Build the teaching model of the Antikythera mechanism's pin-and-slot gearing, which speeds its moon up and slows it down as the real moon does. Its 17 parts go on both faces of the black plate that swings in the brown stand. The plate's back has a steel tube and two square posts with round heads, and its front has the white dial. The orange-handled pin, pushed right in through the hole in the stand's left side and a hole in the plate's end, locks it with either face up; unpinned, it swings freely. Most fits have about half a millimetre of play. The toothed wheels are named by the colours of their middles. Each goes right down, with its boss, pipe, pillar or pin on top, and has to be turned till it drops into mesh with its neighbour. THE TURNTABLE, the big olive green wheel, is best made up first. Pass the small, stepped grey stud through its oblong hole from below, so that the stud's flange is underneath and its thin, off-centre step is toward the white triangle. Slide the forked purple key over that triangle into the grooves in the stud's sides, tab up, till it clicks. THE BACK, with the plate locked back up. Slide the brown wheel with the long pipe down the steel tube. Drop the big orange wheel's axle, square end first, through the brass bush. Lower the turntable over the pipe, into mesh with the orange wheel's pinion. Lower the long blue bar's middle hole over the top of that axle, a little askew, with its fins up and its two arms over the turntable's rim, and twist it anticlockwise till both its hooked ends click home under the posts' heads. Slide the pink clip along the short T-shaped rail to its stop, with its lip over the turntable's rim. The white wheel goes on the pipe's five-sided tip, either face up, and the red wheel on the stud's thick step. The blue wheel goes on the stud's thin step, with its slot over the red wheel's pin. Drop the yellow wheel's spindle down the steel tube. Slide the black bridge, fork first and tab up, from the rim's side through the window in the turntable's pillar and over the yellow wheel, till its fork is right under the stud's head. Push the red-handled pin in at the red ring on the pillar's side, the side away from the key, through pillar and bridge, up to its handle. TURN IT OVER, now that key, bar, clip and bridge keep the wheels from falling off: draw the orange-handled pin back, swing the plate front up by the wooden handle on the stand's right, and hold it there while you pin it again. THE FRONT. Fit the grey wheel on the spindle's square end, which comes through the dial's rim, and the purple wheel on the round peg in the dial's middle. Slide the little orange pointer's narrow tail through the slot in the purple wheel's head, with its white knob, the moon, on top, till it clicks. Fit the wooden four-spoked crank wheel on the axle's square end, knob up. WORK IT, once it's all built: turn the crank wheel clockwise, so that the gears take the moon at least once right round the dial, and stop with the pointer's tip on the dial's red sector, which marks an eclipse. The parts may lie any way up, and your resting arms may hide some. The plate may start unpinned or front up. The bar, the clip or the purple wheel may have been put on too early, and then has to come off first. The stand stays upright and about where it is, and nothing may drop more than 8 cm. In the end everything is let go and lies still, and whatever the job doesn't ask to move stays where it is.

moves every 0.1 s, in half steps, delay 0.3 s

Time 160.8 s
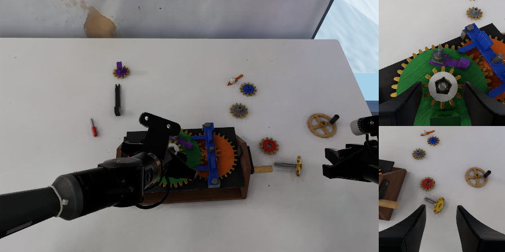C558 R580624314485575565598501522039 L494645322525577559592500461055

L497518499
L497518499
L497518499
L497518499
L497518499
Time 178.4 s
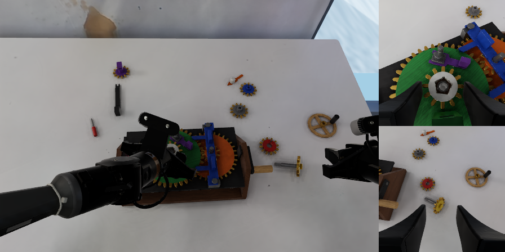C558 R580624314485575565598501522039 L494645322526578558592499460055

L498506501
L498504501
L499504498
L499504498
L499504498
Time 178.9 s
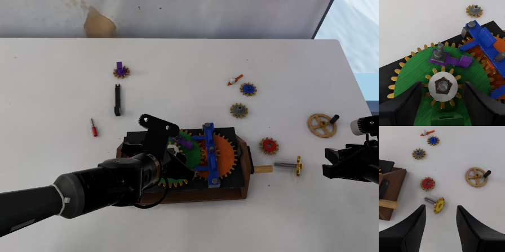C558 R580624314485575565598501522039 L494646322526577558592499460055

L499504498
hold
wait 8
L500504500500500500514
L500504500500498500513
L500502500500498500509
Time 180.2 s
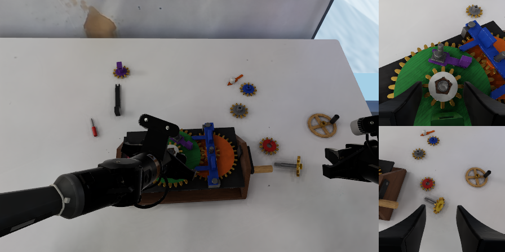C558 R580624314485575565598501522039 L494646322526577558592499460055

L501494502
L501492502
L501494502
L498478496
L497464493
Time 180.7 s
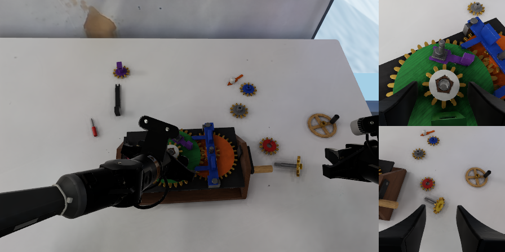C558 R580624314485575565598501522039 L493648322525578557592499461066

L497452488
L498448487
L500462491
L502478495
L503488496
L505490497
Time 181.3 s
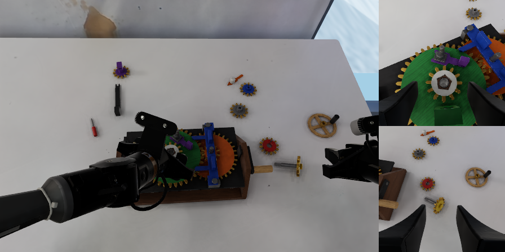C558 R580624314485575565598501522039 L492641320525578558592500461066

L504490498
L504490500
L504492500
L502496499
hold
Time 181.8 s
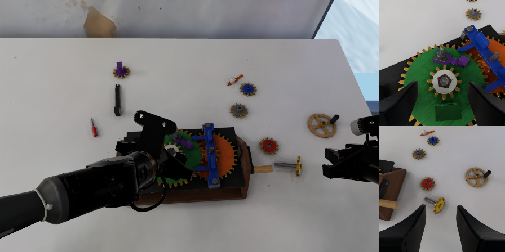C558 R580624314485575565598501522039 L492640320525578558592500461066

hold
hold
hold
R487524533498488501538 L460480510503494501500
R473546568494476501538 L420458523504488500500
R462570591492468497523 L388448529504482503500
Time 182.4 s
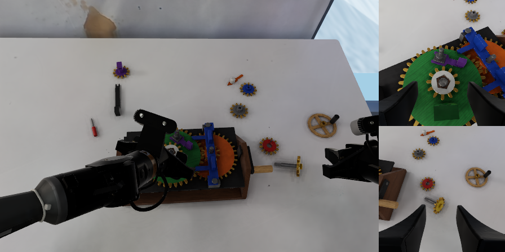C558 R580624314485575565598501522039 L492640320525577558592499461066

R460580597491468495500 L373450527503480505500
R459586586492470493500 L370462515499480507500
R456588576492472493500 L367472505497482508500
R459588559493476490500 L378482494494484507500
R461586548493478490500 L390490488494486507500
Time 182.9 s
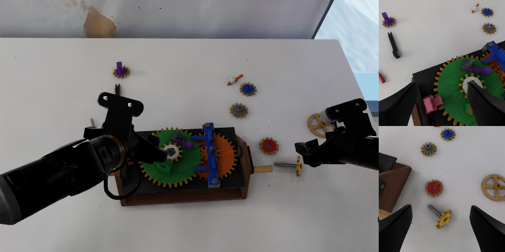C558 R572639328473580553591504540076 L473628325519575564596501471066

R466576536495482489500 L410496483494490505500
R471566527495484489500 L423500481494492505500
R479548521497488493500 L438502481495494503500
R486534518497492495500 L445504482495496503500
R493516512 L445504477
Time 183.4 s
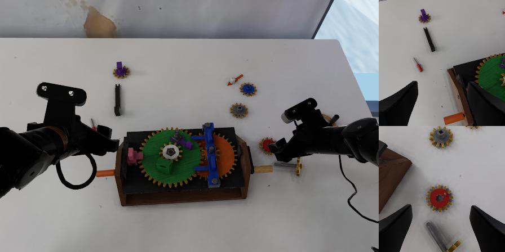C558 R564657336470586542584503554076 L451624323509577563598504481066

R498504510 L441504475496496502500
R499500507 L442504470
R501498506 L440506467
R500498504 L448506469497500499500
R500498504 L456506472499502498500
